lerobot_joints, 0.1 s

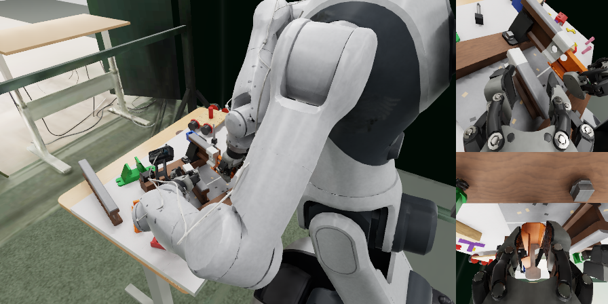R joints 3 -101 -39 -92 -50 -41 54, 280 61 70, 26 -6 -96, 26 97 1, 34. L joints 80 -45 -55 -83 41 -44 -2, 363 151 103, 37 -87 -31, -78 -48 41, 45. Camera -114 660 698, 44 -67 -60, -83 -55 0
{"right_j1.pos": 3.4, "right_j2.pos": -101.0, "right_j3.pos": -38.9, "right_j4.pos": -92.1, "right_j5.pos": -49.8, "right_j6.pos": -41.5, "right_j7.pos": 53.6, "right_grip.pos": 28, "left_j1.pos": 79.7, "left_j2.pos": -45.1, "left_j3.pos": -55.1, "left_j4.pos": -83.0, "left_j5.pos": 40.5, "left_j6.pos": -44.4, "left_j7.pos": -1.6, "left_grip.pos": 37}

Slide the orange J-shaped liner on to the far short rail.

{"right_j1.pos": 3.8, "right_j2.pos": -100.5, "right_j3.pos": -39.0, "right_j4.pos": -91.6, "right_j5.pos": -50.5, "right_j6.pos": -42.1, "right_j7.pos": 52.6, "right_grip.pos": 0, "left_j1.pos": 79.7, "left_j2.pos": -45.1, "left_j3.pos": -55.1, "left_j4.pos": -83.0, "left_j5.pos": 40.5, "left_j6.pos": -44.4, "left_j7.pos": -1.6, "left_grip.pos": 37}
